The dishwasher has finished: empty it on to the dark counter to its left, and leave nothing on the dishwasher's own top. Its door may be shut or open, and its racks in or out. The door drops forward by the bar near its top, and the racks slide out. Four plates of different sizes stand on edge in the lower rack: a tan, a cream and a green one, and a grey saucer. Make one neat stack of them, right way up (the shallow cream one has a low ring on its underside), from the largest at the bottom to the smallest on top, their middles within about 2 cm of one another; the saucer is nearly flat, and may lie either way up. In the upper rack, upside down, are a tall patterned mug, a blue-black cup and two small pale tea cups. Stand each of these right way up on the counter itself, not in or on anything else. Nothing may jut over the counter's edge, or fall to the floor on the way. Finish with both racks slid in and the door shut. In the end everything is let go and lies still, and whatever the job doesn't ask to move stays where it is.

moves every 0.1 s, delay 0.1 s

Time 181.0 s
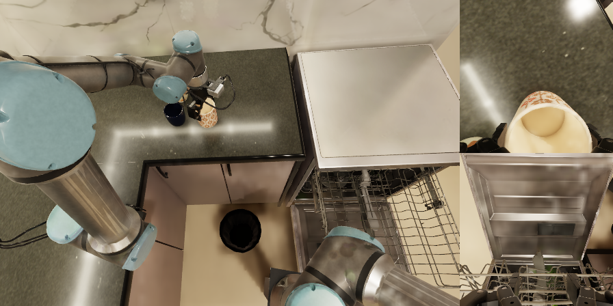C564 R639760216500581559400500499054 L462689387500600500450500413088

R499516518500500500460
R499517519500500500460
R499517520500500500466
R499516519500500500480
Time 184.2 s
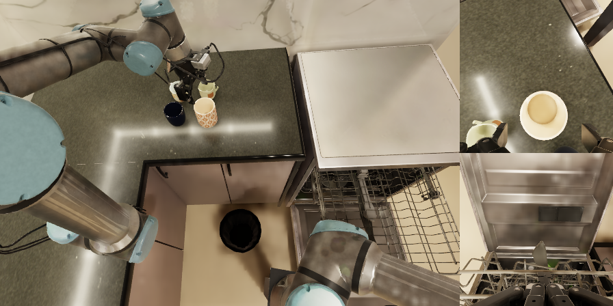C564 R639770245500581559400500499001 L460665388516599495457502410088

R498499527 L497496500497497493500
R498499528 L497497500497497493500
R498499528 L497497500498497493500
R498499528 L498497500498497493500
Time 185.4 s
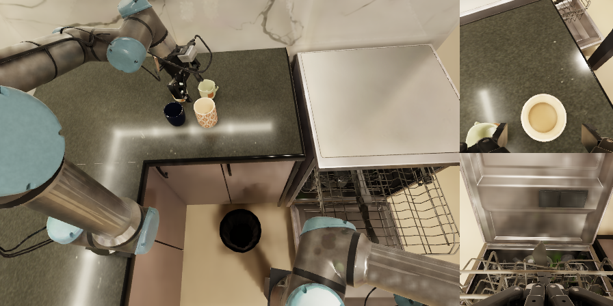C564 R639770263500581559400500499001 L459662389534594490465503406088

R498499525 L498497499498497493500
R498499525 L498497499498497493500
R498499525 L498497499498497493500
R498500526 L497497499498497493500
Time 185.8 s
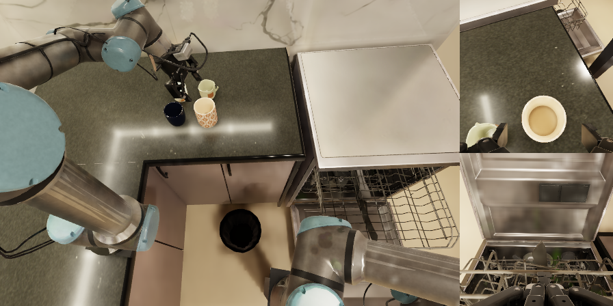C564 R639770268500581559400500499001 L458661389539591490467503406088

R498500527 L497497500498497493500
R498500527 L497496500498497493500
R498500527 L497496500497497493500
R498499527 L497496500497497493500
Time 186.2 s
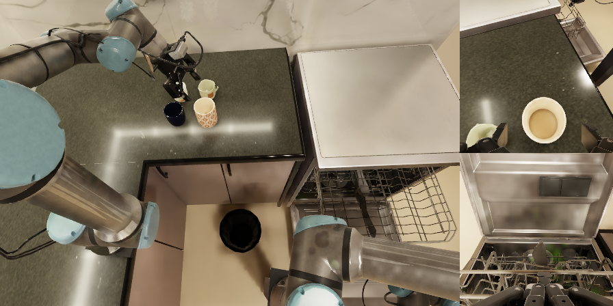C564 R639770274500581559400500499001 L458660389545589489470503405088

R498499524 L498497499498498494500
R498499525 L498497499498497494500
R498499525 L498497499498497493500
R498499526 L497497500498497493500
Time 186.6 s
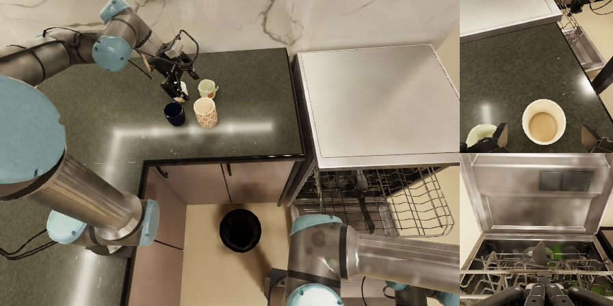C564 R639770280500581559400500499001 L457660389550586488472503404088

R498499527 L497496500497497493500
R498499527 L497496500497497493500
R498499527 L497496500497497493500
R498499527 L497496500498497493500
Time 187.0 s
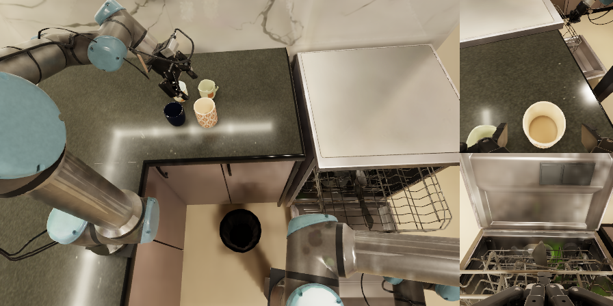C564 R639770285500581559400500500001 L456659389555583488475502403088

R498499525 L498497499498497493500
R498499525 L498497499498497493500
R498499525 L498497499498497493500
R498499526 L497497500498497493500
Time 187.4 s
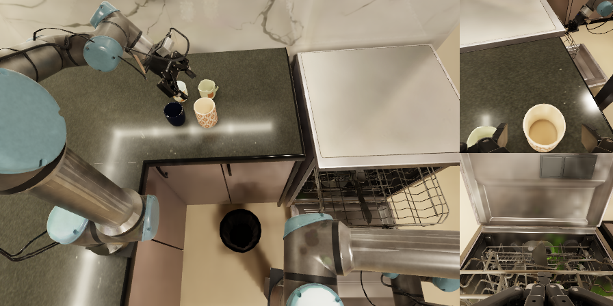C564 R639770290500581559400500500001 L456658389559580487477502403088

R498499527 L497496500498497493500
R498499527 L497496500497497493500
R498499527 L497496500497497493500
R498499527 L497496500497497493500
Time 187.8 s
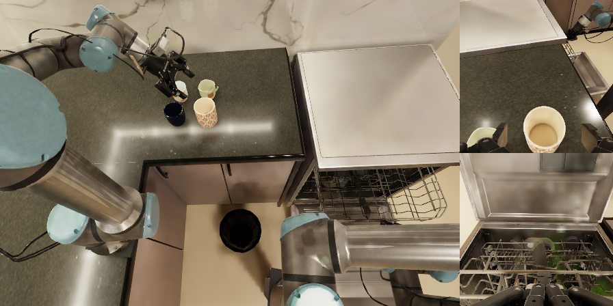C564 R639770296500581559400500500001 L455657390564576487479501402088

R498499525 L498497500498497494500
R498499525 L498499499498498495500
R498499525 L499500499499499497500
R498499526
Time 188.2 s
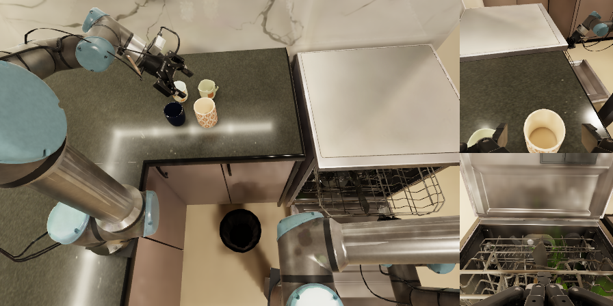C564 R639770302500581559400500500001 L455656390568572488482500402088

R498499526
R498499527
R498499527
R498499527
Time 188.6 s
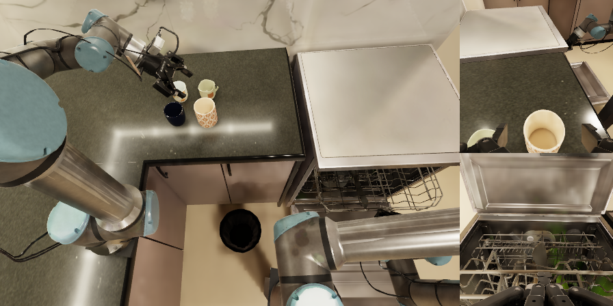C564 R639770308500581559400500500001 L455656390569571487482500402088

R498499524
R498499524
R498499525
R498499526
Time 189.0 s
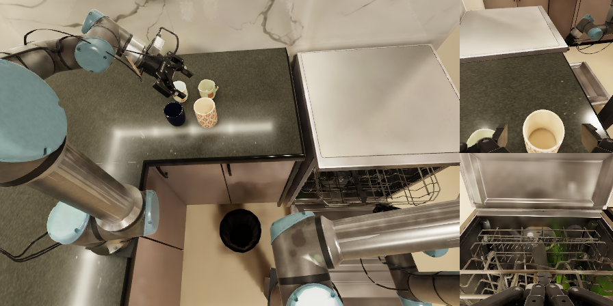C564 R639770313500581559400500500001 L455656389569571487482500402088

R498499526
R498499527
R498499527
R498499527
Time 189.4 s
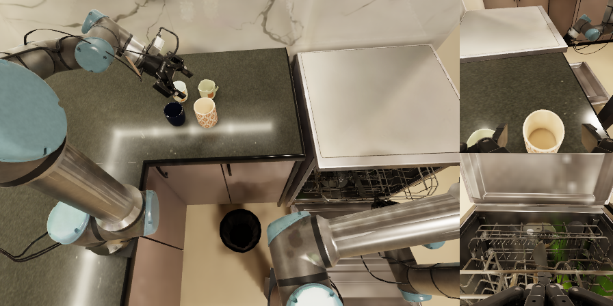C564 R639770319500581559400500500001 L455656389569571487482500402088

R498499524
R498499524
R498499524
R498499525
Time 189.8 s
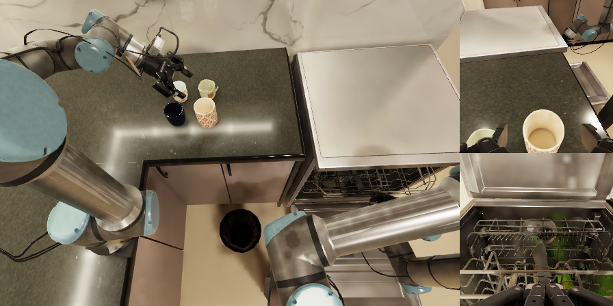C564 R639770325500581559400500500001 L454656389569571487482500402088

R497499526
R497499527
R497499527
R497499527
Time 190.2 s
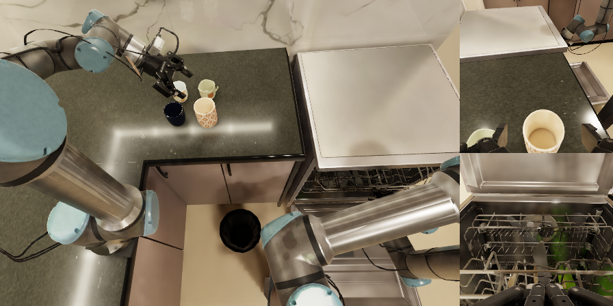C564 R639770331500581559400500500001 L454656389569572487482500402088

R497499525
R497500525
R497500525
R497500525
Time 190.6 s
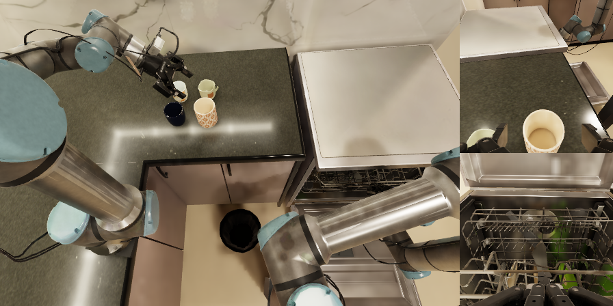C564 R639770337500581559400500500000 L454656389569572487482500402088

R497500526
R497500526
R497500525
R498500523
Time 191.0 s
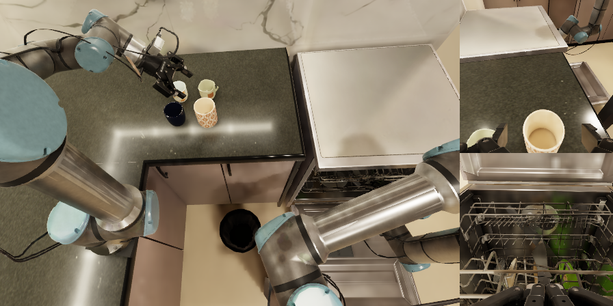C564 R639770342500581559400500500000 L454656389569572487482500402088

R498499518
R498499515
R498499513
R498499513
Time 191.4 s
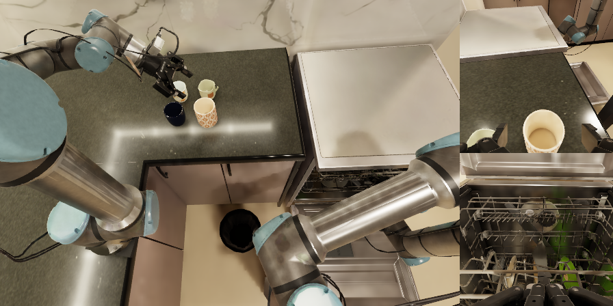C564 R639770346500581559400500500000 L454656389569572487482500402088

R498499513
R498499511
R498499508
R498497504
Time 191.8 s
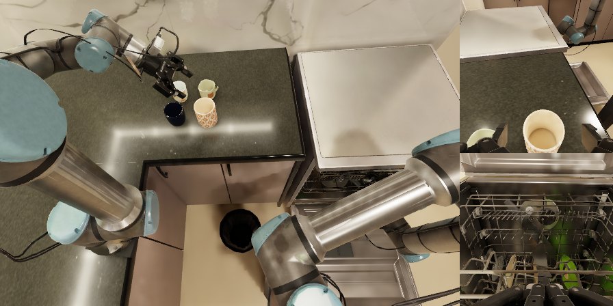C564 R639770349500581559400500500000 L455656389569571487482500402088

R499495500
R499494498
R499492497
R500491496
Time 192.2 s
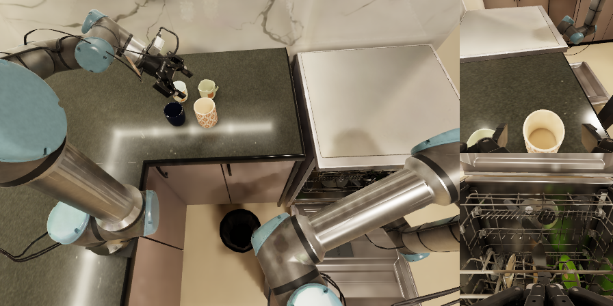C564 R639770349500581559400500500000 L455656389569571487482500402088

R500491496
R500491496
R500492497
R501492497
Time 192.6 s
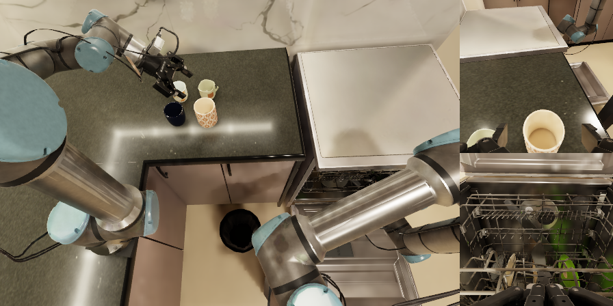C564 R639768348500581559400500499000 L455656389569571487482500402088

R501493498
R501494498
R500494498
R500494498
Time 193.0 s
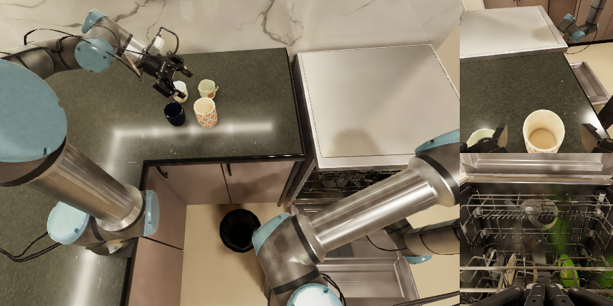C564 R639767347500581559400500499000 L455656389569571487482500402088

R500494498
R500494498
R500494498
R500494498
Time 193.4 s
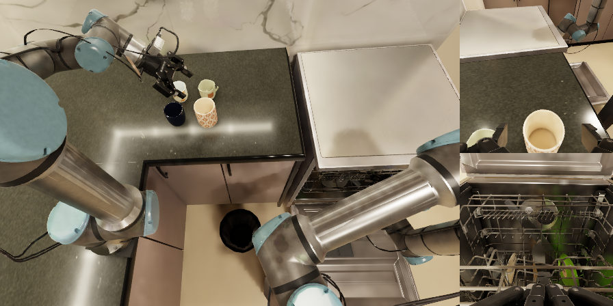C564 R639766346500581559400500499000 L455656389569571487482500402088

R500494498
R500494498
R501495498
R501496499
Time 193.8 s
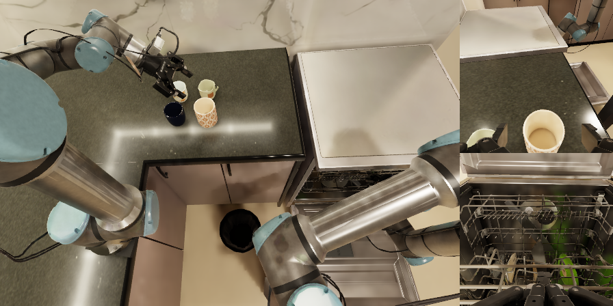C564 R639765346500581559400500499000 L455656389569571487482500402088

R501496500
R500497500
R500497500
R500498500
hold
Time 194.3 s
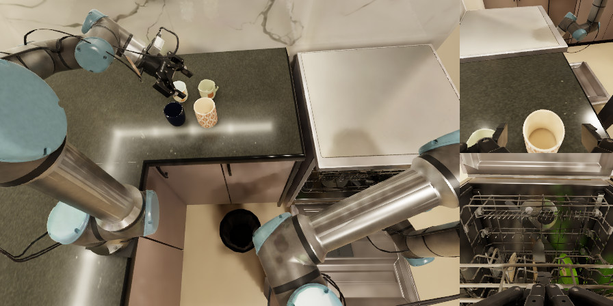C564 R639765345500581559400500499000 L455656389569571487482500402088

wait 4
R503510500
R511537498
R519574495
R522612489
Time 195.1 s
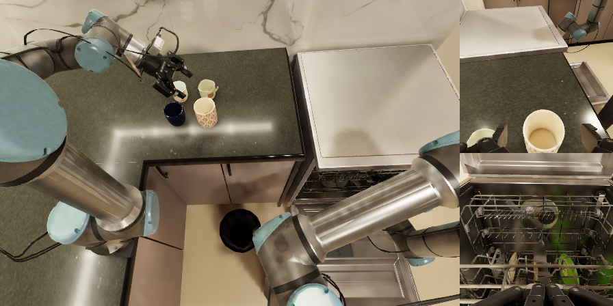C564 R640769345500581559400500499001 L455656389569571487482500402088

R518598490
R513613486
R505612484
R501599484
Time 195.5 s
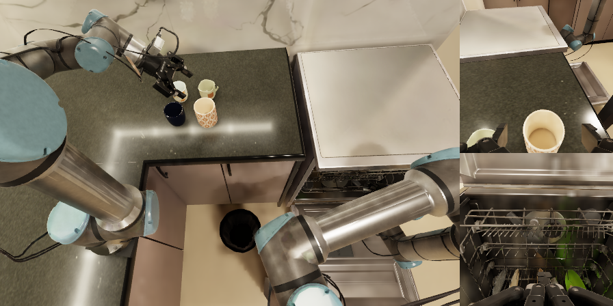C564 R645791343500581559400500499000 L455656389569571487482500402088

R498573488
R497546492
R497526495
R497513497
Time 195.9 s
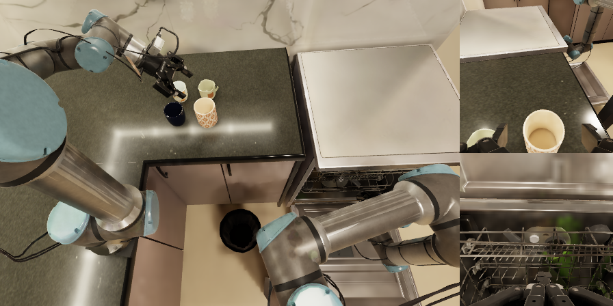C564 R645811340500581559400500499000 L455656389569571487482500402088

R498507498
R498504499
hold
hold
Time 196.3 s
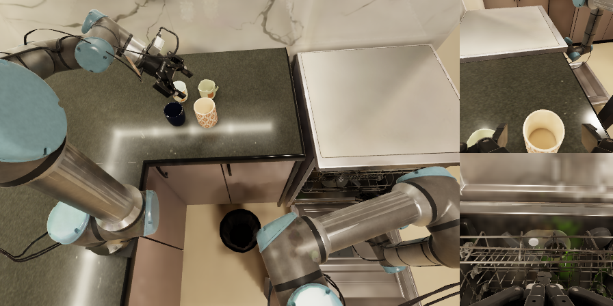C564 R645813339500581559400500499001 L455656389569571487482500402088

hold
R500498500
R500498500
R500498501
R501498501
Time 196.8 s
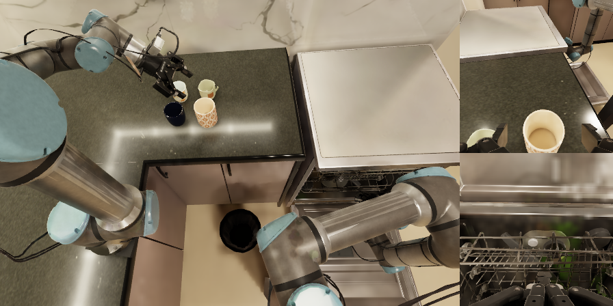C564 R644813339500581559400500499001 L455656389569571487482500402088

R502498501
R502498501
hold
hold
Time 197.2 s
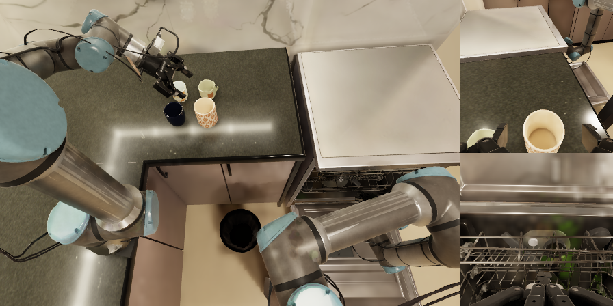C564 R645813339500581559400500499001 L455656389569571487482500402088

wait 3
R499504504
R499508509
R499510512
R498514514
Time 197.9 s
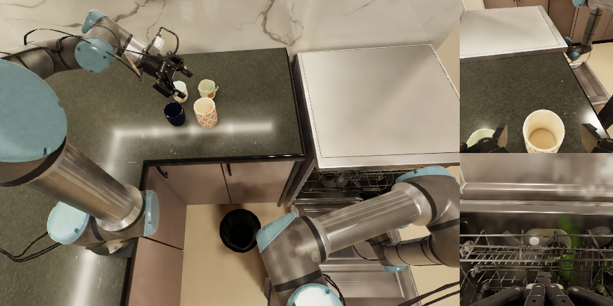C564 R645813341500581559400500499001 L455656389569571487482500402088

R497515516
R498516517
R497517518
R497517519
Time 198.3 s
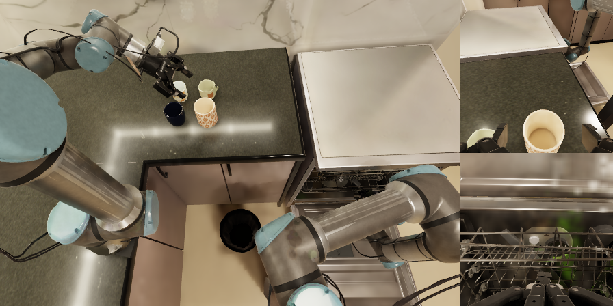C564 R645816344500581559400500499001 L455656389569571487482500402088

R497518519
R497518519
R498515516
R498515515
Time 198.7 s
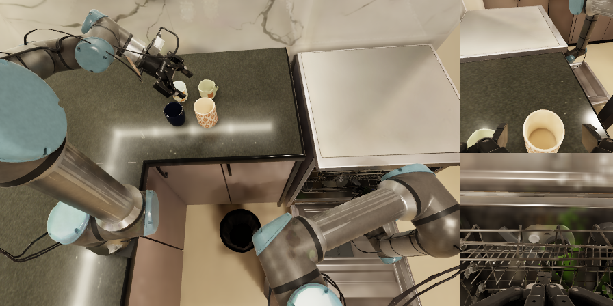C564 R645819349500581559400500499001 L455656389569571487482500402088

R498515515
R497516516
R497517517
R497519517
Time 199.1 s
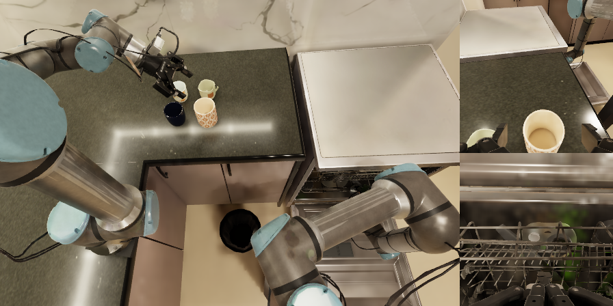C564 R645823354500581559400500499001 L455656389569572487482500402088

R497520516
R497521515
R497522514
R497517510
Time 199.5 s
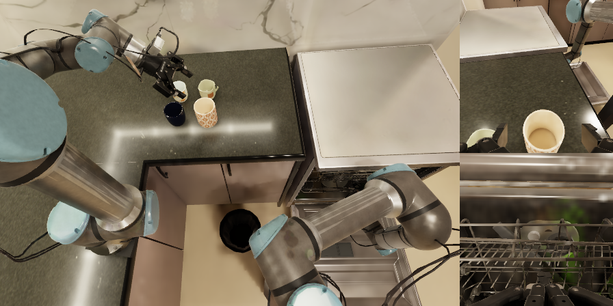C564 R645827358500581559400500499001 L455656389569571487482500402088

R497518510
R498519509
R498517508
R498514502
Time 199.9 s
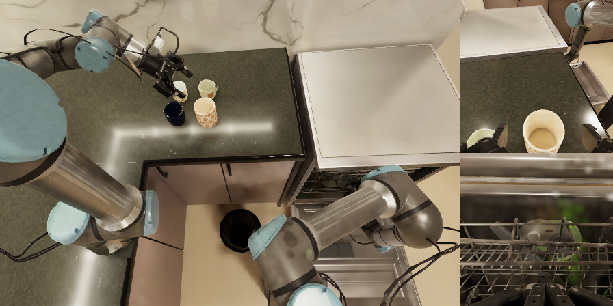C564 R645830360500581559400500499001 L455656389569571487482500402088

R498511496
R498507490
R498505485
R499504480
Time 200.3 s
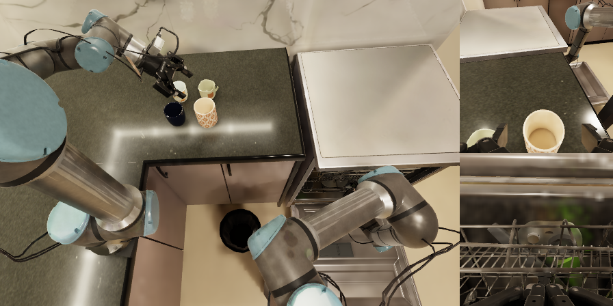C564 R645832361500581559400500499001 L455656389569571487482500402088

R499503477
R500502475
R500502474
R500502474
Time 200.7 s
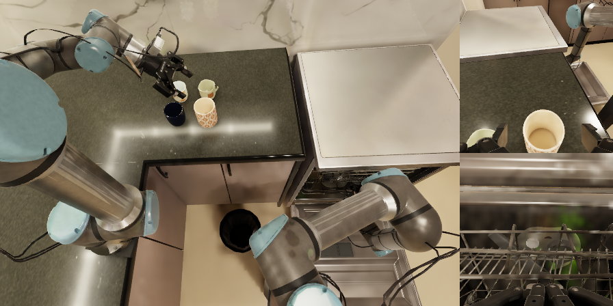C564 R645833356500581559400500499001 L455656389569571487482500402088

R500501474
R500501473
R500501473
R500501473
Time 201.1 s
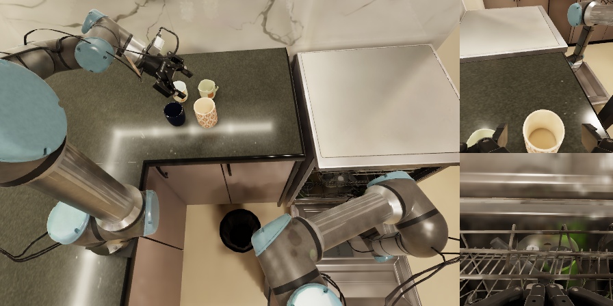C564 R645833350500581559400500499001 L455656389569571487482500402088

R501501473
R501501473
R501501473
R501501479
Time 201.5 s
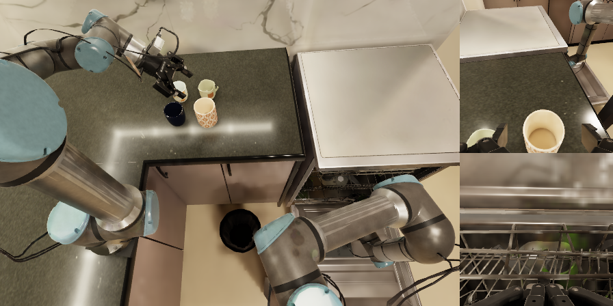C564 R645833343500581559400500499001 L455656389569571487482500402088

R501501479
R501501479
R501501477
R501501475
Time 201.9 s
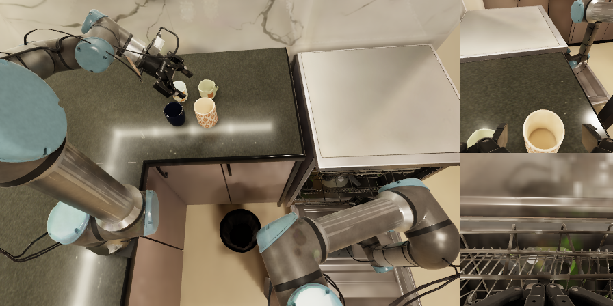C564 R645833339500581559400500499001 L455656389569571487482500402088

R501501474
R501501474
R501501473
R501501473
